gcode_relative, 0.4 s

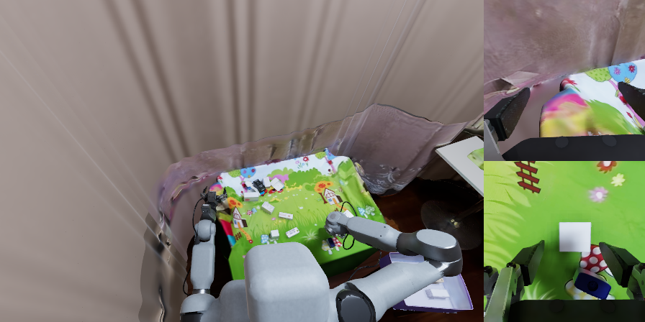R 401 -436 45, 19 -28 -94, -83 -55 -1, 70. L 664 204 158, 95 -14 -26, -14 -99 1, 100. Camera -63 73 1290, 62 -2 -78, -6 -100 -3

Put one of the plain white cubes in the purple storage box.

T1 G91 G1 X3.2 Y-6.3 Z-18.8 A0.0 B0.0 C0.0 S29.6
